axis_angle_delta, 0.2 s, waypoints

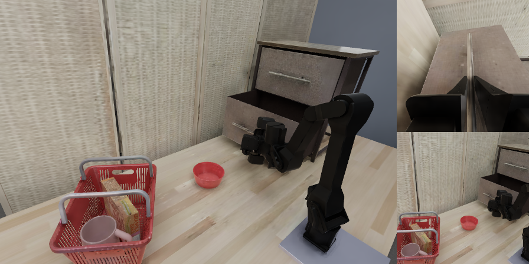R 366 -163 139, 81 -57 -11, 3 -15 99, 9. Camera -85 542 536, 67 -59 -45, -64 -77 6

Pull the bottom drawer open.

position: 0.0 0.1 -0.1; rotation: 0.11 -0.33 0.94 0.2; gripper: 0.0
